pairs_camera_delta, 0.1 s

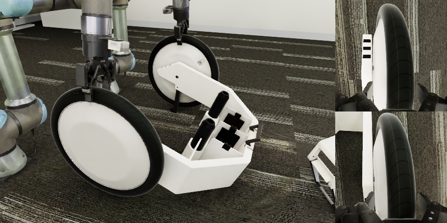R -197 -41 720, -8 95 32, -38 27 -89, 75. L 76 -360 1288, 8 76 64, 38 -62 69, 76. Camera 707, 0 -87 -49

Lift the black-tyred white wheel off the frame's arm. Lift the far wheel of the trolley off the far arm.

R: position x=+0 y=+0 z=+0 rotation rx=+0.1 ry=+0.0 rz=+0.0 grip=-4 | L: position x=+0 y=-1 z=+0 grip=-4
